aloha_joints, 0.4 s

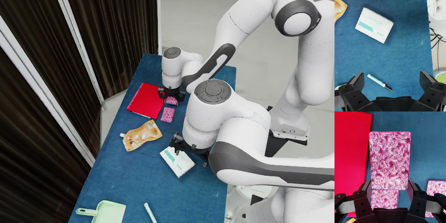R joints 5 23 8 -126 -8 147 53, 541 -126 59, 0 -3 -100, -98 -19 1, 55. L joints -1 -41 -1 -153 0 114 45, 337 242 313, 3 1 -100, -100 3 -3, 85. Camera 305 536 975, 21 -53 -82, -93 -37 1
[-0.015, -0.719, -0.011, -2.668, 0.001, 1.981, 0.787, 1.00, 0.088, 0.393, 0.141, -2.194, -0.146, 2.567, 0.933, 0.64]

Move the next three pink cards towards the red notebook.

[-0.015, -0.719, -0.011, -2.668, 0.001, 1.981, 0.787, 1.00, -0.016, 0.387, 0.153, -2.251, -0.120, 2.628, 0.734, 0.17]
